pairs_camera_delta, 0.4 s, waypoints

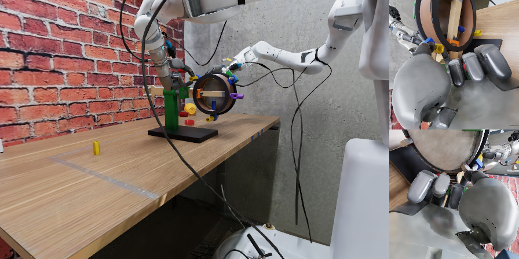R 35 -223 969, -34 41 -85, 53 -66 -53, 0, tips -53 -161 220, -56 -165 222, -30 -140 134, -6 -137 139, 10 -146 127. L -11 -205 886, 93 7 37, -22 90 38, 16, tips -56 157 216, -55 183 217, -28 153 120, -7 157 116, 12 161 110. Camera 242, 0 -98 -22

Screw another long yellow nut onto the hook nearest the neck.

R: rotation rx=-0.1 ry=+0.0 rz=+0.1 thumb thumb_x=+0 thumb_y=+0 thumb_z=+0 index index_x=+0 index_y=+0 index_z=+0 middle middle_x=+0 middle_y=+0 middle_z=+0 | L: position x=+1 y=+0 z=+1 rotation rx=+1.5 ry=-0.5 rz=+2.6 grip=-16 middle middle_x=+0 middle_y=+0 middle_z=+0 ring ring_x=+0 ring_y=+0 ring_z=+0
